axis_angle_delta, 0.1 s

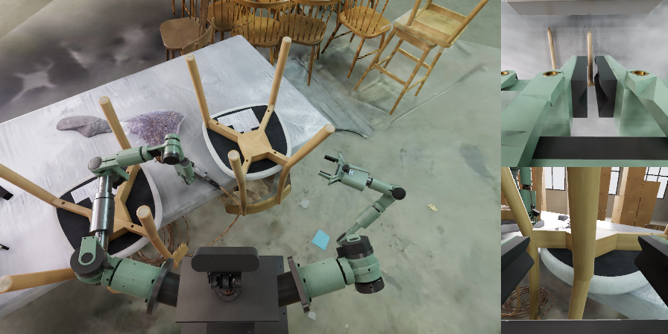R 465 -383 182, 42 91 0, 91 -42 8, 75. L 453 225 37, -1 0 -100, -58 -81 1, 6. Camera -131 -40 1174, 50 -3 -86, -1 -100 2

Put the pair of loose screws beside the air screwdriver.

right position: 0.0 0.0 0.0; rotation: -0.41 -0.91 -0.10 0.1
left position: 0.1 -0.1 -1.4; rotation: 0.15 0.42 0.89 0.3; gripper: 0.0
